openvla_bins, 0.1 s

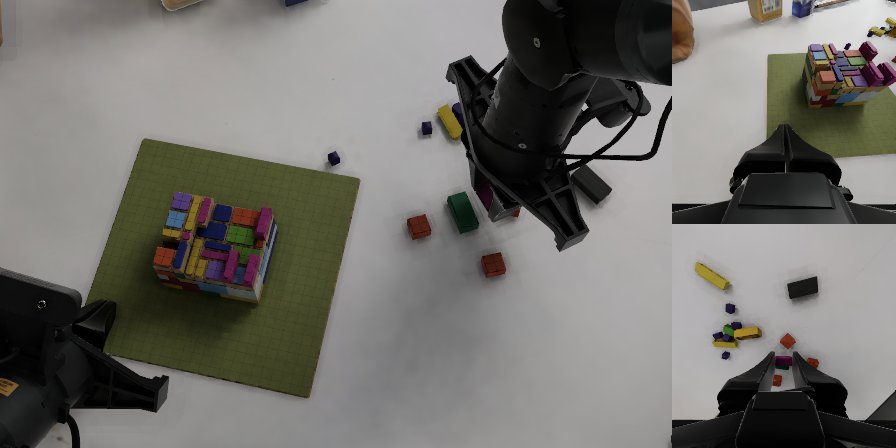R 129 -25 722, -5 42 91, 45 82 -35, 22. L -184 73 709, 23 -38 90, 96 26 -14, 0. Camera 688, -2 -40 -92

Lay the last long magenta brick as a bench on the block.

123 121 128 137 121 121 43 128 128 128 128 128 128 0
